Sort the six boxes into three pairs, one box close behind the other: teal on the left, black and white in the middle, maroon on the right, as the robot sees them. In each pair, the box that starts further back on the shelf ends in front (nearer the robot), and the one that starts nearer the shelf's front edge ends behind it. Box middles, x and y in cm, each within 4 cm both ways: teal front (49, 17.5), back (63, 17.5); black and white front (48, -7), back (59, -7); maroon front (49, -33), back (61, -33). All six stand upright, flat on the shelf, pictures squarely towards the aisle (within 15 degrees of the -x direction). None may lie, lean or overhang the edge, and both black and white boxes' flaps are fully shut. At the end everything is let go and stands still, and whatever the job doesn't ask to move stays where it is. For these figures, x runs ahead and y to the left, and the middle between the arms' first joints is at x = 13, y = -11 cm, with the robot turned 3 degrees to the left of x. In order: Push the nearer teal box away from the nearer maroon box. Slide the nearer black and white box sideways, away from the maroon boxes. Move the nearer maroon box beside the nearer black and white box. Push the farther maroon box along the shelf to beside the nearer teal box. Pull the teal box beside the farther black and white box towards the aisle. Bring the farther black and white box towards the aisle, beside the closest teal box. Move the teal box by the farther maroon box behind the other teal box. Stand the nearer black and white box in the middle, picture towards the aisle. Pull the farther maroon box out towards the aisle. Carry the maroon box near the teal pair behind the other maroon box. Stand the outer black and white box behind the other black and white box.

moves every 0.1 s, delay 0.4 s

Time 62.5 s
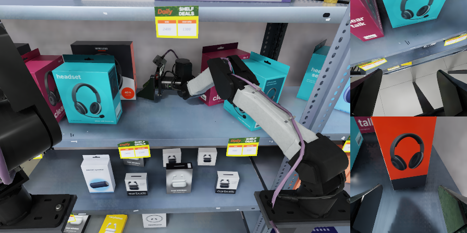C533 R464596451401501515515503599087 L411557357523551583596500473086

R501497501
R501497501
R500497500
R500497500
R496497500
R492498499501501500500
R480499500500503500500
R470503499499504500500
R463507498498505499500
R462516497496505498500
R473523498494505497500
R485525501493505496500
R496524503493504496500
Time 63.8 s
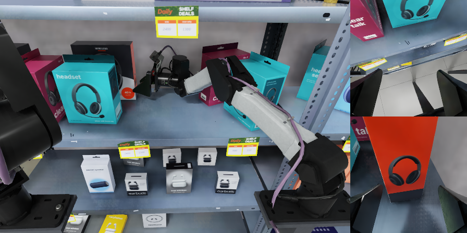C533 R457589453401497517517498599087 L411557357523551583596500473086

R500520504495503497500
R501516503496503498500
R502516502496502498500
R502516501496502498500
